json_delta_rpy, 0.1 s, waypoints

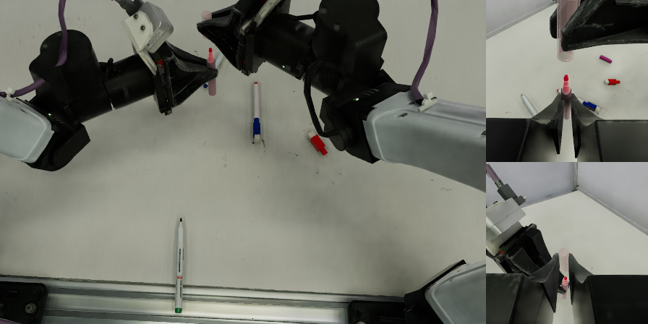R 330 -6 226, 53 85 2, 85 -53 0, 13. L 329 5 134, 52 -85 -4, -85 -52 3, 11. Camera -99 -65 704, 44 2 -90, 5 -100 1

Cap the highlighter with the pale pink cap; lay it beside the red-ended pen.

{"right": {"position": {"x": 0.5, "y": -0.9, "z": 0.3}, "rotation": {"roll": 0.5, "pitch": -0.6, "yaw": -0.7}, "grip": 0.00}, "left": {"position": {"x": 0.0, "y": 0.9, "z": 16.3}, "rotation": {"roll": -1.4, "pitch": -2.1, "yaw": 0.2}, "grip": 0.00}}
